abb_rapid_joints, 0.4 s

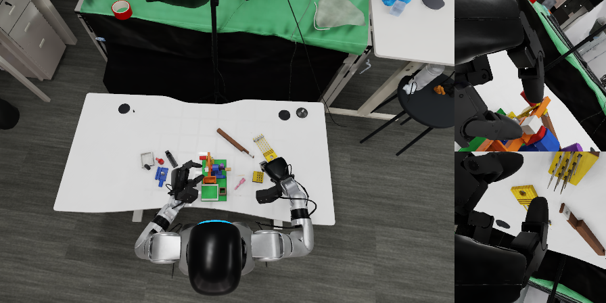R joints 1 -47 3 1 -51 -25 6, 278 -206 79, 16 -1 -99, 76 63 12, 35, tips 3 64 134, 1 108 129, -42 45 65. L joints 0 33 -34 1 3 -6 38, 285 74 116, 41 -78 -48, -87 -17 -47, 29, tips 14 -66 127, 12 -102 132, -36 -43 61. Camera -3 -33 1091, 36 0 -93, -2 -100 0
T_ROB_R: MoveAbsJ [0.5,-46.6,3.4,1.5,-50.8,-25.4,6.3], vmax, fine, tool0;
T_ROB_R: g_MoveTo 34.9;
T_ROB_R: Set_thumb [3.2,64.0,134.1];
T_ROB_R: Set_index [0.9,108.0,129.4];
T_ROB_R: Set_middle [-42.4,45.3,64.6];
T_ROB_L: MoveAbsJ [-0.1,32.6,-34.5,0.5,2.7,-6.5,37.7], vmax, fine, tool0;
T_ROB_L: g_MoveTo 28.5;
T_ROB_L: Set_thumb [13.8,-66.1,126.5];
T_ROB_L: Set_index [12.4,-102.1,131.7];
T_ROB_L: Set_middle [-36.3,-42.7,60.5];

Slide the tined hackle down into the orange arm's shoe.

T_ROB_R: MoveAbsJ [-4.1,-52.6,10.2,3.7,-67.3,-39.8,-12.3], vmax, fine, tool0;
T_ROB_R: g_MoveTo 31.9;
T_ROB_R: Set_thumb [3.2,63.8,134.2];
T_ROB_R: Set_index [0.8,108.1,129.4];
T_ROB_L: g_MoveTo 34.1;
T_ROB_L: Set_thumb [14.0,-66.9,126.4];
T_ROB_L: Set_index [12.5,-102.0,131.6];
